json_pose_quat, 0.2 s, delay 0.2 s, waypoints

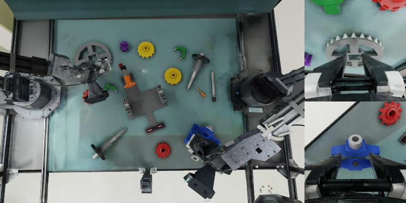R -240 -196 136, -8 5 -100, 60 80 -1, 59. L 110 224 54, 43 11 -90, -29 96 -1, 30. Camera -161 -10 797, 16 -2 -99, -2 -100 2
{"right": {"position": [-0.240, -0.196, 0.136], "rotation": [0.045, -0.317, -0.947, -0.012], "gripper": 0.059}, "left": {"position": [0.110, 0.224, 0.054], "rotation": [0.226, -0.143, 0.963, 0.026], "gripper": 0.030}}

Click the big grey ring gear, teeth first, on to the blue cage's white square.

{"right": {"position": [-0.239, -0.197, 0.115], "rotation": [0.045, -0.318, -0.947, -0.012], "gripper": 0.060}, "left": {"position": [0.119, 0.225, 0.037], "rotation": [0.226, -0.142, 0.963, 0.024], "gripper": 0.031}}
